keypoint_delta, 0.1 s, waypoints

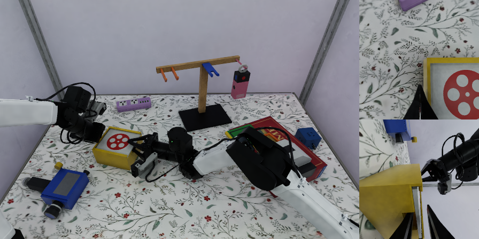R -174 579 545, -96 0 28, 1 -100 3, 25. L -298 582 580, 14 87 47, 96 -1 -27, 0. Camera 647, -1 65 76, 100 1 0

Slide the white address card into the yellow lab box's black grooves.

R510497498501507500499498500 L490495500500500500500500500
